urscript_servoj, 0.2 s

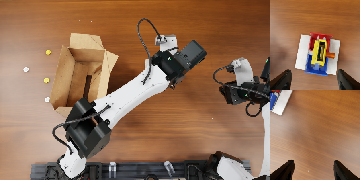R joints -21 70 56 -55 -19 -36, 266 -293 171, 41 19 -89, 30 -95 -6, 49. L joints -51 118 106 -56 -26 -50, 357 -77 179, 54 1 -84, 5 -100 2, 57. Camera 32 32 908, 30 -1 -95, -2 -100 0
servoj([-0.3726, 1.2245, 0.9713, -0.9612, -0.3298, -0.6202]) # right
rq_move(120) # right
servoj([-0.8899, 2.0547, 1.8427, -0.9789, -0.4615, -0.8703]) # left
rq_move(98) # left

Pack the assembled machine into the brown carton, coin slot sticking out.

servoj([-0.4373, 1.2073, 0.9669, -0.9362, -0.3667, -0.7409]) # right
rq_move(117) # right
servoj([-0.9120, 2.0748, 1.8537, -1.0040, -0.4107, -0.8669]) # left
rq_move(97) # left
